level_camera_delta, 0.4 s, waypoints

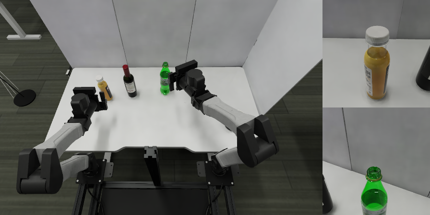R 57 654 577, -44 21 87, 89 0 45, 73. L -350 756 514, 1 38 93, 100 -1 -1, 74. Camera 876, -2 85 53, 100 2 0

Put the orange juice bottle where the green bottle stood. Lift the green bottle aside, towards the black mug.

R449495591500500500500 L501506611500500500500
